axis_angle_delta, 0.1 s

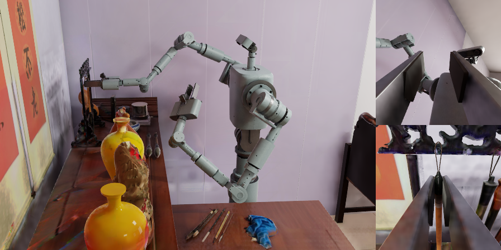R 858 -142 589, 100 1 -1, 1 -100 0, 9. L 309 101 617, -37 -65 66, -67 68 30, 35. Camera 521 1836 1059, -10 -93 -34, -99 11 0

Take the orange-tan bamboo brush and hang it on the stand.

right position: 0.2 0.1 0.0; rotation: -0.12 0.99 0.12 0.4; gripper: 0.0
left position: 0.0 0.0 0.0; rotation: 0.92 -0.17 -0.36 0.1; gripper: 3.6
